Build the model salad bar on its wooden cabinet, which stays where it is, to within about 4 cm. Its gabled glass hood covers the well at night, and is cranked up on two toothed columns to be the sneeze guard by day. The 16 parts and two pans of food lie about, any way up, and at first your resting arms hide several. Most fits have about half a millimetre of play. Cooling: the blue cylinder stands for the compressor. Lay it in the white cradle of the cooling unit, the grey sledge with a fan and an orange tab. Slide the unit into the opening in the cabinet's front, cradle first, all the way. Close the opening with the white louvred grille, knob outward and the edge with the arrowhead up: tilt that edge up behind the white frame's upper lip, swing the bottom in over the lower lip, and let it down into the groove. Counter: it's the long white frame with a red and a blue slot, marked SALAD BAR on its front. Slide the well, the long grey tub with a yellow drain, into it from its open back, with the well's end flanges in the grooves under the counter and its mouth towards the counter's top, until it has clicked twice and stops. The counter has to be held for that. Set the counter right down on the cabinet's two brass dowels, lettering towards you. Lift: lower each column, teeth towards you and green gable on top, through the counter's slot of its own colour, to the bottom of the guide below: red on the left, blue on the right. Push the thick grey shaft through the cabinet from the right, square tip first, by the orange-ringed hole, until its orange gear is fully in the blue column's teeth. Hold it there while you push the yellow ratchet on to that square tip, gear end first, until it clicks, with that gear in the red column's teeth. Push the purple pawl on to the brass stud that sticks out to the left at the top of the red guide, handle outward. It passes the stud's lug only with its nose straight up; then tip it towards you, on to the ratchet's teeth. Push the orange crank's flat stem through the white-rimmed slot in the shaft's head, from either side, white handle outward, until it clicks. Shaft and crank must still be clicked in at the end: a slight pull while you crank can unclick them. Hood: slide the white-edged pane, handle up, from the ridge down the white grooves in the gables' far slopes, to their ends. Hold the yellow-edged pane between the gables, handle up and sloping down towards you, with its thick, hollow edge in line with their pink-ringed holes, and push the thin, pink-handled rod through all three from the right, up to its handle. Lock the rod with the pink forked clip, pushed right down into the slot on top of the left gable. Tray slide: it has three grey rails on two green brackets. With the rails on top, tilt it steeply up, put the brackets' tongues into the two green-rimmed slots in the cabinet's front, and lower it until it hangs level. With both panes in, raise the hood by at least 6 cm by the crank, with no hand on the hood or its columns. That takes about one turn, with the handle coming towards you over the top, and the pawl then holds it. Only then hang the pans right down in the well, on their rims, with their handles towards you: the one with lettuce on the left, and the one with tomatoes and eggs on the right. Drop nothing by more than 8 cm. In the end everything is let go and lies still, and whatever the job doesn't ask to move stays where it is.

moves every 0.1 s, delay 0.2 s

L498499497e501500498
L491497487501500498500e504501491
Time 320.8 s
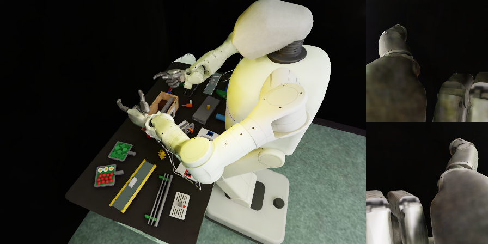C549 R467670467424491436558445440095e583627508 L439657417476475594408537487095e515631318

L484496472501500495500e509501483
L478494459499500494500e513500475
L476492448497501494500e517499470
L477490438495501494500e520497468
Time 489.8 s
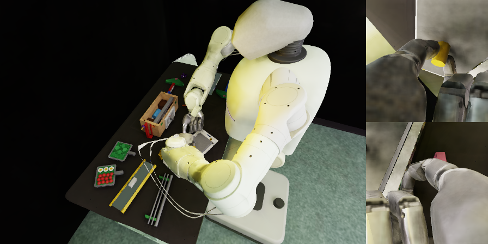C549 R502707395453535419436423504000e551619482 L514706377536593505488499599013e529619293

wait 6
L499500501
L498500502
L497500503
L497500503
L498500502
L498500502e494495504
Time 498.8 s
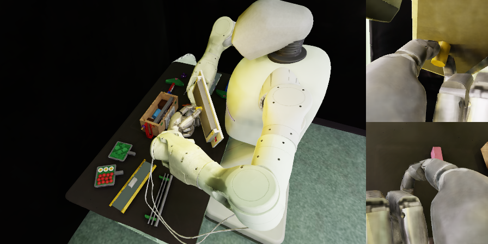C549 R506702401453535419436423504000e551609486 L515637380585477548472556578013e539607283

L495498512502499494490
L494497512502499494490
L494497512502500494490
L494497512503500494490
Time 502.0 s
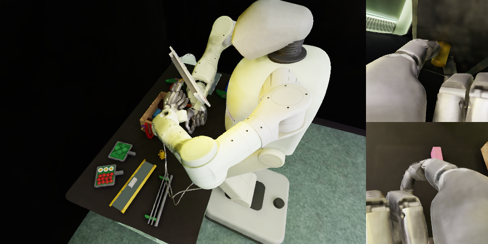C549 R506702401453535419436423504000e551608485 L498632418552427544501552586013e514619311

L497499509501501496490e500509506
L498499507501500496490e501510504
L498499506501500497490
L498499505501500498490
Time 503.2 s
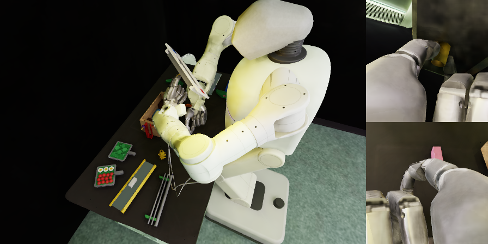C549 R506702401453535419436423504000e550608484 L495632426544420542507549587013e513625317

L498499503
L499499502500500498490
L499499502
L499499503501500498490e503508501
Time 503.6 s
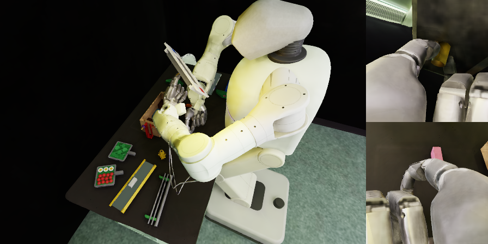C549 R506702401453535419436423504000e550607484 L495632428542419541509549587013e513626318

L499499503e503510501
L499500503
L498499503500500498490
L499499502
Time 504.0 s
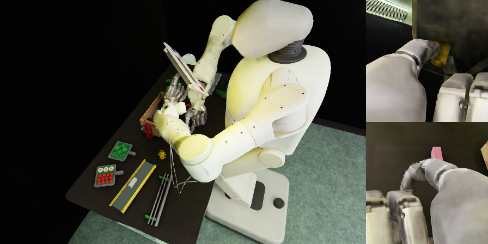C549 R506702401453535419436423504000e550607484 L494631429540418541510548587013e513628319

hold
hold
hold
hold
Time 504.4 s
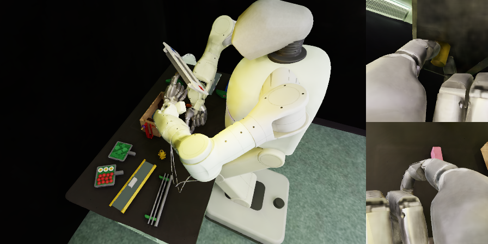C549 R506702401453535419436423504000e550607484 L494631430539417541510548587013e513628319

R502494507503496507514
R503489515505492513506
R502487518506490514500
R503487517506490514500
R503486516506491514506
R503486516506491515506
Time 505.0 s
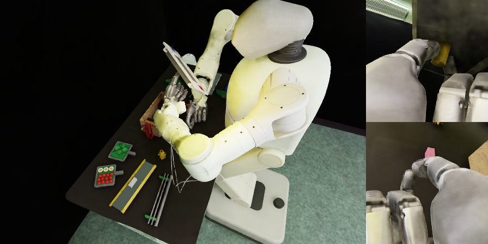C549 R508697406457533416451413491003e552601487 L494631430539417541510548587013e513628319

R504486516505490515505
R504486516505491514500
R504486515506491515500
R504486514506491515500
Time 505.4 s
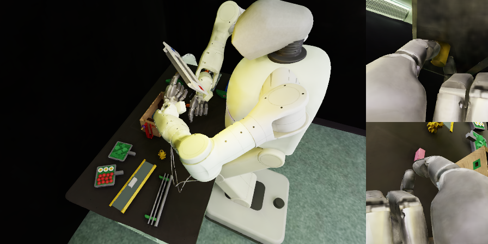C549 R510692413463531413474406478006e555593491 L494631430539417541510548587013e513628319

R504486514506492515505
R504486514506492515505
R504486514506491515505
R504486514506491515500
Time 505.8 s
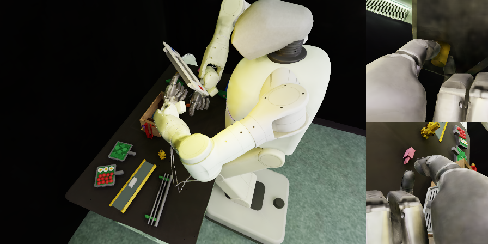C549 R512686419467531411499405467009e559586493 L494631430539417541510548587013e513628319

R504486513506492515500
R504486513506493515500e513491508
R504486512506492515505e513491508
R504486512506492515505
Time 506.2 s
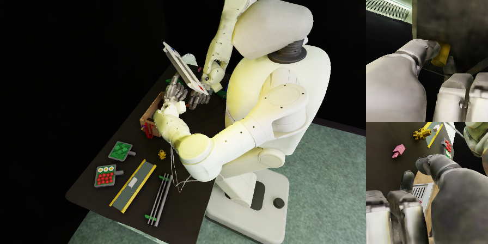C549 R514680424472532409525411461013e564580495 L494631430539417541510548587013e513628319

R504486512506493515505
R504486511506493516500
R504487510506493516500
R504487510506493515500
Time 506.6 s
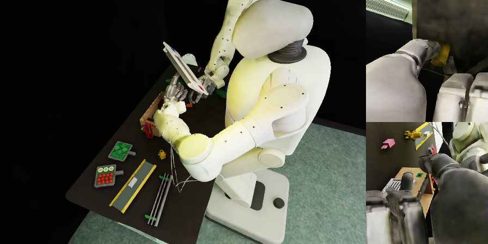C549 R516674429475534409549424458018e568576498 L494631430539417541510548587013e513628319

R503486510506493515505
R503486510506493516505e517500512
R504486509506493516505e520503516
R503487509506493515500
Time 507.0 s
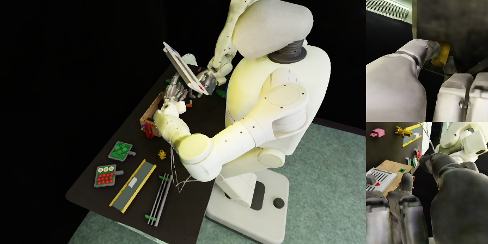C549 R518668433477536410570442459022e572572499 L494631430539417541510548587013e513628319

R503487508506493516505
R503487508507493516500e518502511
R503486508507493516500e521504514
R502486508506494516500
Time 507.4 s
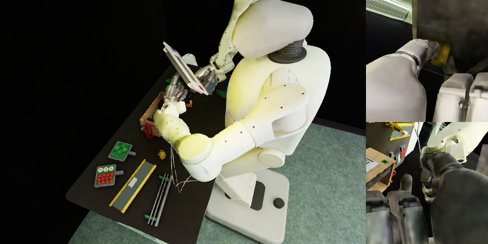C549 R520663437479540411586464464027e579572503 L494631430539417541510548587013e513628319

R502487507506494515500
R502487507507494515500e517502509
R502487507507493516500e520505511
R501487508507494516500
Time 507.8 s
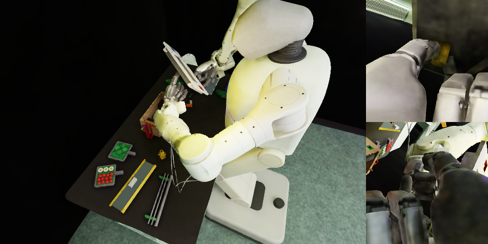C549 R521657440478543412595489471028e585572506 L494631430539417541510548587013e513628319

R502487507507494515500
R502486506507493515500e517502506
R501486506508493515500e519505508
R500487507508494515500
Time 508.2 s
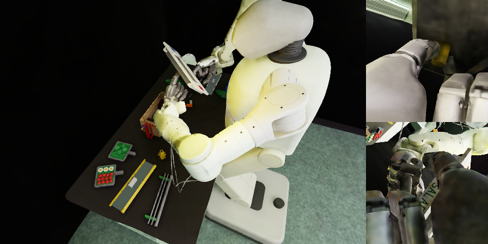C549 R522652442477547415597514481028e591572509 L494631430539417541510548587013e513628319

R499487506508494515500
R499486504508493515500e513502504
R498485504509493515500e516505506
R496485505509494514500
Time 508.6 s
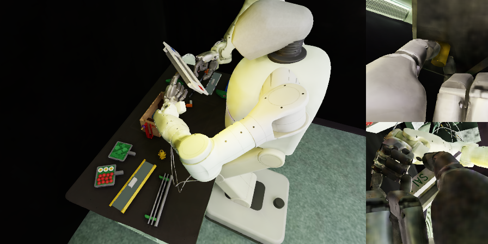C549 R522646445475552418593537495028e596572510 L494631430539417541510548587013e513628319

R494485504509494514500
R493485502510493514500e508502502
R492484501510493514500e510505504
R491484503510494514500
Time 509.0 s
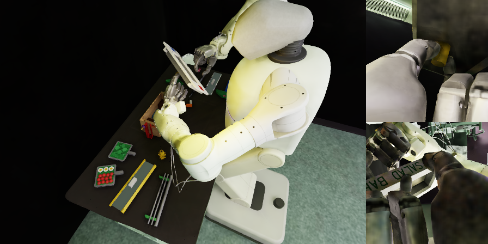C549 R521640446471557423582556511028e600571511 L494631430539417541510548587013e513628319

R490484501510493514500
R489483500510493513500e503502501
R489483499511493513500e505505503
R488483500510494513500
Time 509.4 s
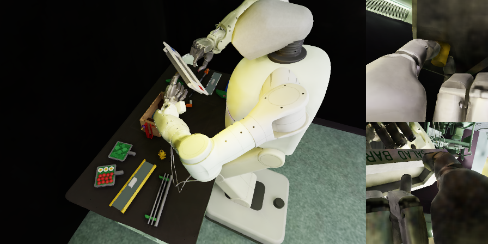C549 R516633447467562429567568529028e601571511 L494631430539417541510548587013e513628319

R493490500506497508500
R499497500e502503502
Re503505503
hold
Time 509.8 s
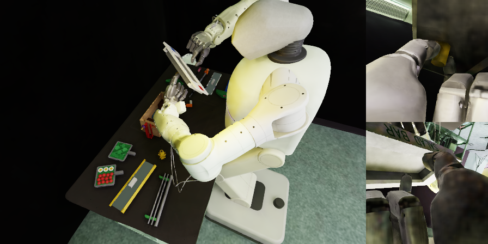C549 R513628447462565434555573541028e602571511 L494631430539417541510548587013e513628319

hold
hold
R497503497
R495506494
R496507494e495512505
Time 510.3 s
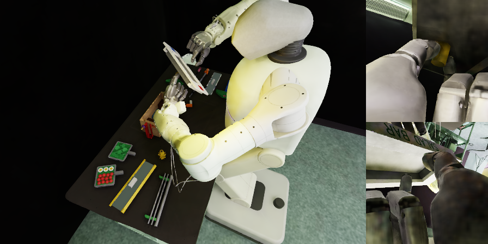C549 R513628446462565434555573541028e602572512 L494631430539417541510548587013e513628319

R496506495e499517507
R496505496
R496505496
R497505496500500499500e499512504
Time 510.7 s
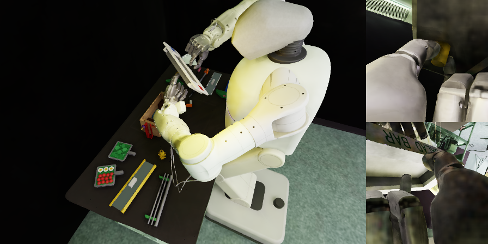C549 R511631444462565434555573541028e600576513 L494631430539417541510548587013e513628319

R498503497e504516507
R498503499
R498503498
R498503496
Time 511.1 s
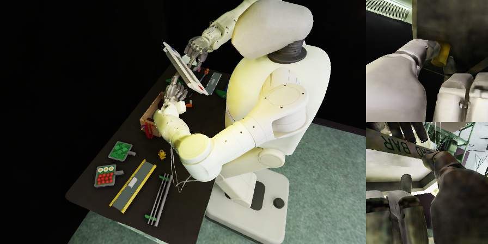C549 R510633443463565434555573541028e599580514 L494631430539417541510548587013e513628319

R498502497e501512504
R498502498e503515505
R499503499
R499502498
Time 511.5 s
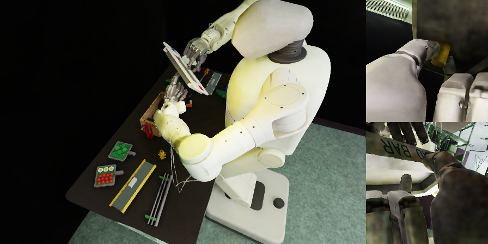C549 R509634441463565434555573541028e598582515 L494631430539417541510548587013e513628319

R499502497
R499502497e500509502
R498502498e501511503
R498503499
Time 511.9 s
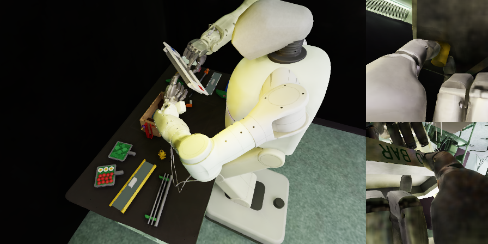C549 R509635440463565434555573541028e598584515 L494631430539417541510548587013e513628319

R499502498
hold
R500500498500500500491
R501499497500500500491e504508502
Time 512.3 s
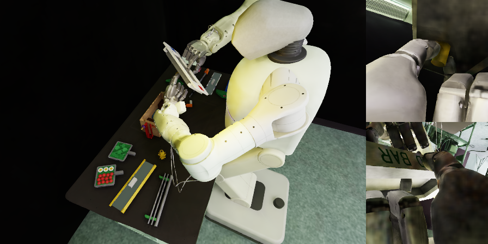C549 R508636440463565434556572541028e598586516 L494631430539417541510548587013e513628319

R501499498e505509503
R501500500500500500487
R501500500500500500486
R500500500500500500493
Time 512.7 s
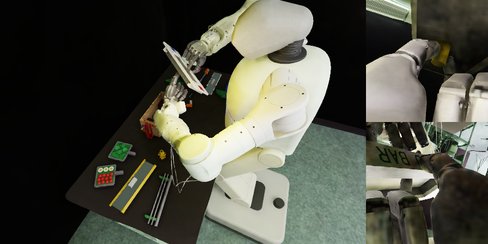C549 R508635439463566434556572541019e599588517 L494631430539417541510548587013e513628319

R500500500500500501493
R500500500500500501493
hold
hold
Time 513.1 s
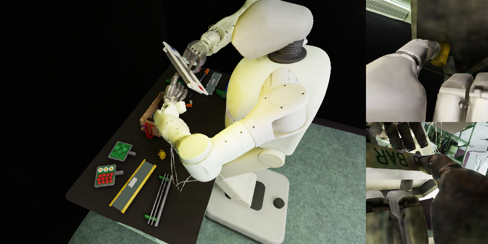C549 R508636439463566434555573541016e599589517 L494631430539417541510548587013e513628319

hold
hold
L500500500500501500523
L500500500500501500523
L500500500500500500517
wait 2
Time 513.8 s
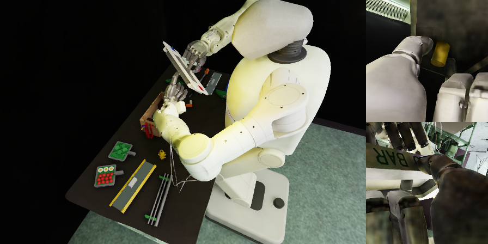C549 R508636439462565434555573541016e599589517 L494631430539417541511548587030e513628320

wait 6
L495510496e501504502
L487528487e502509505
L487532485e502510505
L495516493e501505502
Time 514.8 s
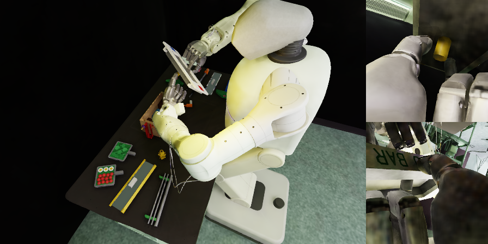C549 R508636439462565434555573541016e599589517 L492635428539417541511548587031e513629320

L500503499
hold
hold
hold
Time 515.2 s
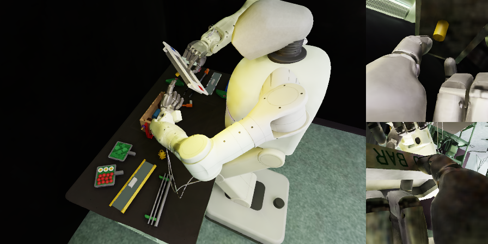C549 R508636439462565434555573541016e599589517 L489641425539417541511548587031e514630320

L492502494498497502500e501498495
L469507476493491506500e504493483
L442510449486484510500e508486469
L425510424481478512500e514480459
L418507402478474513500e519477455
L424501389477473511500e524476456
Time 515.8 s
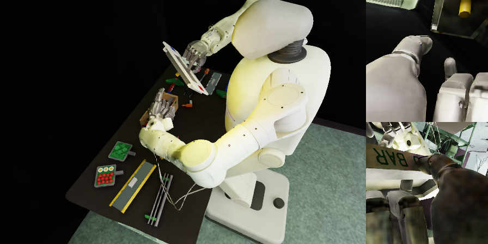C549 R508636439462565434555573541016e599589517 L472644410539429559491561579031e517627312

L439494389479474508500e525477461
L457491405484478506500e523481470
L477492439491487503500e515489483
L492497476496495501500e506496494
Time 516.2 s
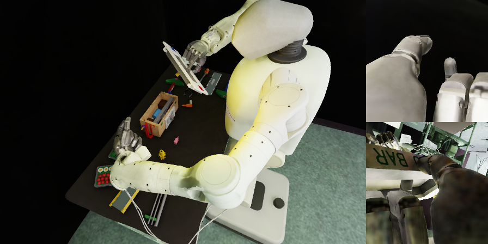C549 R508636439462565434555573541016e599589517 L443644365518457588456577546031e525618296

L499500496
hold
hold
hold
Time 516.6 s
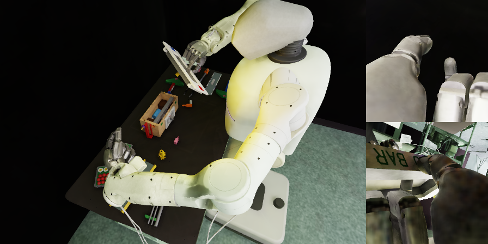C549 R508636439462565434555573541016e599589517 L440643355512463592451579538031e529615292

R497500499499501498490e497499499
R489500497497505495490e491497497
R478503495495509491490e482495495
R469507494492513487490e473493491
R464512492491517483490e467492488
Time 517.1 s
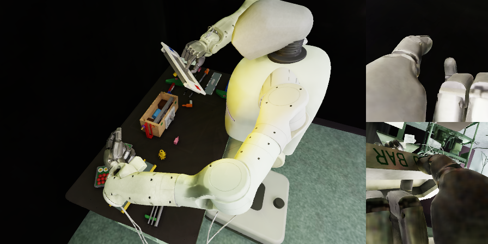C549 R505635438462565434561571535016e596588516 L440643355512463592451579538031e529615292

R461520491493520480490e463493484
R462528491494521478490e460493480
R466535490495522477490e459494476
R473541489497522476490e460496474
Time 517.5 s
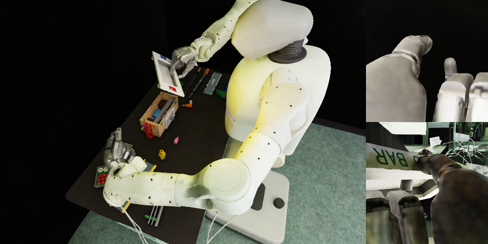C549 R489642435461567437584554506016e582585510 L440643355512463592451579538031e529615292

R481544489499521476490e463498472
R490543490501519477490e467499472
R497540490503516479490e472500473
R502534491503513483490e478501477
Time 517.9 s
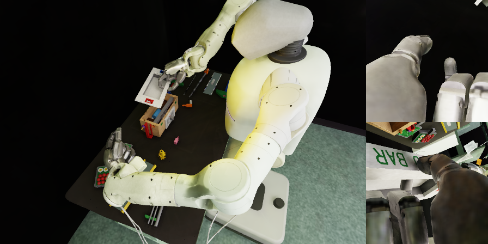C549 R478659432467577446594521474016e566583499 L440643355512463592451579538031e529615292

R504525493503509488490e484501482
R504515496502505493490e491500489
R502506498501502497490e496500496
hold
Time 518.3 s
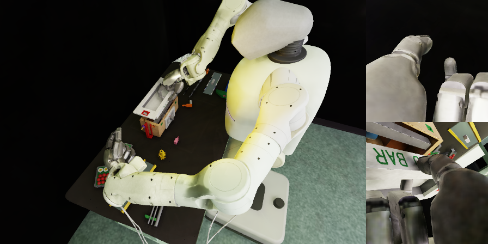C549 R479671429477586454591502458016e558583490 L440643355512463592451579538031e529615292

hold
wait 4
R500504500
R500507500
R500507500
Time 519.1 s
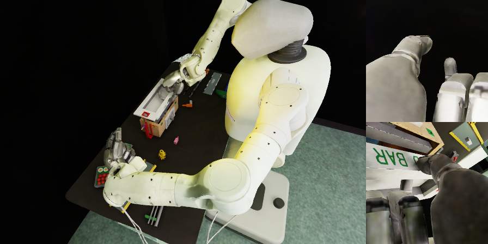C549 R479672428478586455590501456016e557583489 L440643355512463592451579538031e529615292

R500506500e494493489
R500506500e494490487
R499504499
R500504500
